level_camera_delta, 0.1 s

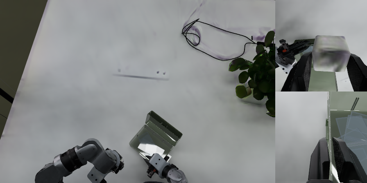R 52 1022 155, -68 52 53, 62 1 79, 8. L -66 865 123, 14 98 15, -72 -1 70, 43. Camera 1057, 1 91 42, 100 -2 0

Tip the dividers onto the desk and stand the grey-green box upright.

R520469509492488484492 L500500500500500500484
